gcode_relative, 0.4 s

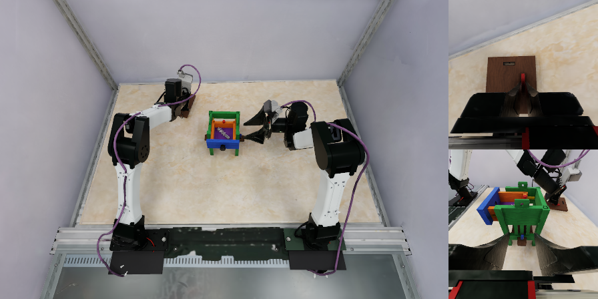R 386 -85 122, 4 100 0, 100 -4 0, 58. L 607 191 41, 83 -10 -54, -22 -96 -17, 8. Camera -108 -19 862, 48 3 -88, 0 -100 -3

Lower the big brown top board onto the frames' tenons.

T1 G91 G1 X0.0 Y0.0 Z0.0 A0.0 B0.0 C0.0 S58.0
T2 G91 G1 X0.3 Y-0.2 Z1.3 A-0.2 B0.0 C0.5 S0.0
